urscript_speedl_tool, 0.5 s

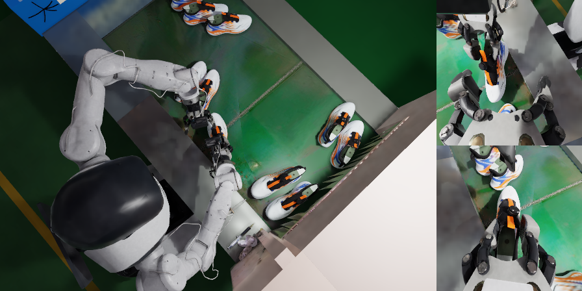R 5 1230 241, -14 56 82, 96 -13 26, 45. L -78 1182 280, 24 66 -71, -97 9 -24, 120. Camera 1382, 0 98 18, 100 0 0

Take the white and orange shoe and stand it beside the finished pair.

speedl(in_tool([-0.011, -0.078, -0.044, 0.09, 0.02, -0.05]), a=5) # right
rq_move(255) # right
speedl(in_tool([-0.006, 0.003, 0.037, -0.06, 0.00, 0.05]), a=5) # left
rq_move(0) # left
